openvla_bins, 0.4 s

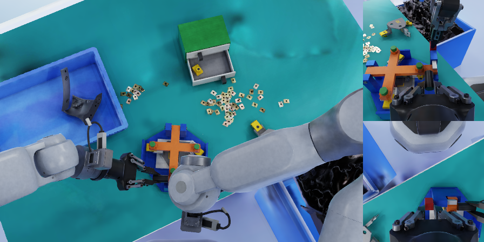R 31 158 1152, 1 12 99, -100 -5 1, 18. L -62 148 1185, 72 25 65, -7 96 -29, 19. Camera 1254, 0 -29 -96

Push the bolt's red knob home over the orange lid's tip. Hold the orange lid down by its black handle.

129 128 128 128 128 128 22 128 128 128 128 128 128 32
